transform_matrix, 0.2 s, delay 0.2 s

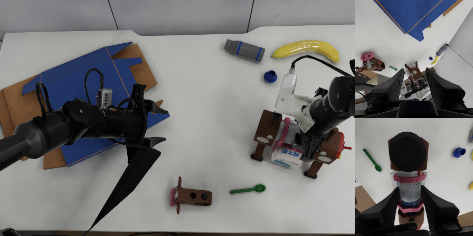R 263 -257 116, 5 11 -99, 94 -33 1, 49. L 272 58 155, 27 -60 -75, 92 -8 39, 53. Camera -11 -21 851, 40 5 -92, 1 -100 -5
right matrix: 0.330 0.943 0.050 0.263 0.936 -0.334 0.112 -0.257 0.122 0.010 -0.992 0.116; gripper: 0.049
left matrix: 0.299 0.916 0.267 0.272 0.795 -0.084 -0.600 0.058 -0.527 0.392 -0.754 0.155; gripper: 0.053

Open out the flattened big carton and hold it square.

right matrix: 0.348 0.937 0.027 0.260 0.931 -0.349 0.106 -0.257 0.109 -0.012 -0.994 0.107; gripper: 0.005
left matrix: -0.026 0.956 0.293 0.277 0.763 0.209 -0.612 0.069 -0.646 0.207 -0.735 0.155; gripper: 0.054
